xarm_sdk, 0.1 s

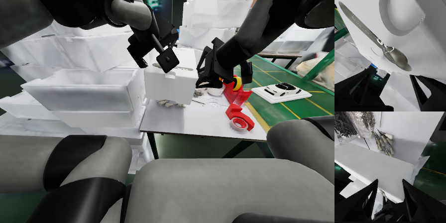R 357 -40 251, 51 41 -76, -86 17 -48, 58. L 429 92 294, 67 -18 -72, -31 81 -50, 90. Base. Camera 65 61 392, 70 1 -71, 0 -100 -1
right.set_servo_cartesian([357.3, -40.0, 250.5, -147.6, 25.8, -85.9])
right.set_gripper_position(547)
left.set_servo_cartesian([429.0, 91.7, 294.3, -145.4, 29.2, -140.6])
left.set_gripper_position(850)
base.move(0.0, 0.0, 0.0)

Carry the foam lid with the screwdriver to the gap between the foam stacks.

right.set_servo_cartesian([357.3, -37.7, 252.8, -147.1, 26.2, -85.3])
right.set_gripper_position(549)
left.set_servo_cartesian([425.3, 84.8, 291.1, -145.4, 29.2, -142.0])
left.set_gripper_position(843)
base.move(4.4, -9.1, 0.6)
